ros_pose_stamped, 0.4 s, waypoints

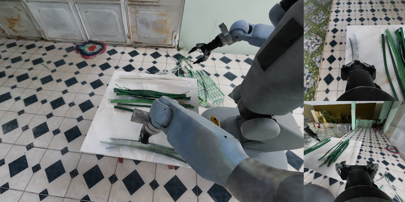R 302 -335 142, 79 21 -57, 27 -96 1, 103. L 540 208 59, 34 -1 -94, -3 -100 0, 2. Camera 448 457 722, 7 -59 -80, -99 -13 0
right_pose: {position: {x: 0.3016, y: -0.3354, z: 0.1417}, orientation: {x: -0.878, y: -0.122, z: -0.460, w: 0.058}}
right_gripper: {position: 0.1034}
left_pose: {position: {x: 0.5396, y: 0.2078, z: 0.0593}, orientation: {x: 0.985, y: -0.016, z: 0.174, w: 0.001}}
left_gripper: {position: 0.0016}

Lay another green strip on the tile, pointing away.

left_pose: {position: {x: 0.5585, y: 0.1137, z: 0.0632}, orientation: {x: 0.985, y: 0.014, z: 0.172, w: -0.001}}
left_gripper: {position: 0.0000}
